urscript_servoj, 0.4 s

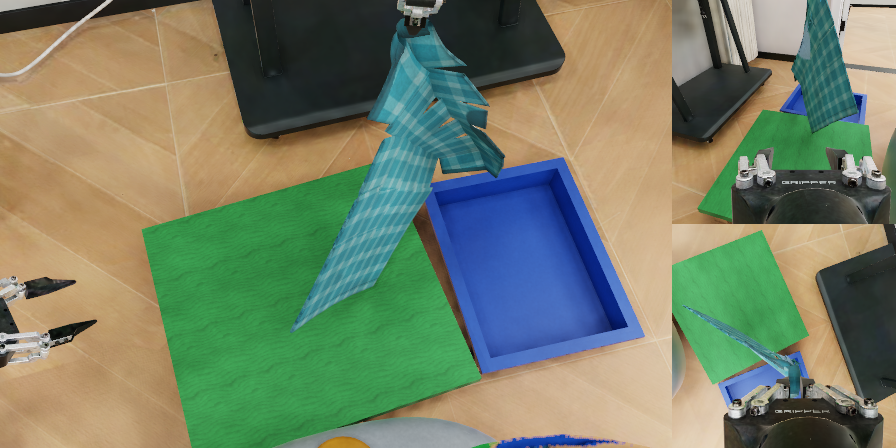R joints 90 81 -126 83 85 -40 -59, 530 -152 698, 22 -6 -97, 91 -34 22, 12. L joints 65 -27 -27 -89 -36 6 70, 440 272 421, 30 -83 -47, -94 -34 0, 61. Camera 65 40 1208, 46 -11 -88, -24 -97 0
servoj([1.5726, 1.4103, -2.2062, 1.4559, 1.4754, -0.7047, -1.0271]) # right
rq_move(226) # right
servoj([1.1380, -0.4732, -0.4745, -1.5552, -0.6261, 0.0988, 1.2278]) # left
rq_move(102) # left

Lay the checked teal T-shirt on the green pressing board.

rq_move(255) # right
servoj([1.2753, -0.4877, -0.5391, -1.6704, -0.6418, 0.1173, 1.1083]) # left
rq_move(104) # left
